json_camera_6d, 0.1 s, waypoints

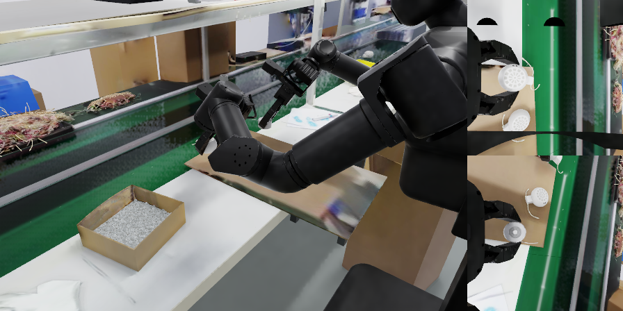R 120 -126 1291, -46 64 61, 44 -44 79, 52. L -87 -26 1124, -38 59 71, 65 -38 66, 65. Camera 610, 0 -87 -49
{"right": {"position": [0.120, -0.126, 1.291], "rotation": [-0.773, -0.630, 0.080, 0.438, -0.438, 0.785], "gripper": 0.052}, "left": {"position": [-0.087, -0.026, 1.124], "rotation": [-0.661, -0.712, 0.236, 0.645, -0.380, 0.663], "gripper": 0.065}}

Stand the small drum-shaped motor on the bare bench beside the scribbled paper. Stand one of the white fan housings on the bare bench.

{"right": {"position": [0.186, -0.129, 1.311], "rotation": [-0.786, -0.615, 0.069, 0.419, -0.447, 0.790], "gripper": 0.022}, "left": {"position": [-0.110, 0.008, 1.074], "rotation": [-0.667, -0.709, 0.231, 0.636, -0.380, 0.672], "gripper": 0.036}}
